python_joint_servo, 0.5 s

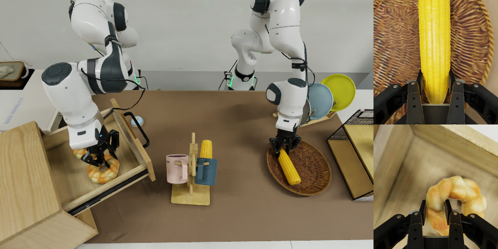R joints 10 30 -6 -69 10 108 -53, 743 -269 228, 16 12 -98, 83 -55 7, 34. L joints -22 12 21 -134 -12 171 5, 623 437 31, 44 5 -90, 13 -99 0, 41. Camera 1072 -31 892, -59 3 -81, 2 100 2
right.servo_j([0.168, 0.528, -0.102, -1.198, 0.174, 1.888, -0.928])
right.gripper.move(0.034)
left.servo_j([-0.377, 0.204, 0.371, -2.340, -0.208, 2.981, 0.095])
left.gripper.move(0.041)

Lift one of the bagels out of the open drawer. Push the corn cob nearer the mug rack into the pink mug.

right.servo_j([0.168, 0.529, -0.102, -1.197, 0.174, 1.887, -0.928])
right.gripper.move(0.000)
left.gripper.move(0.000)
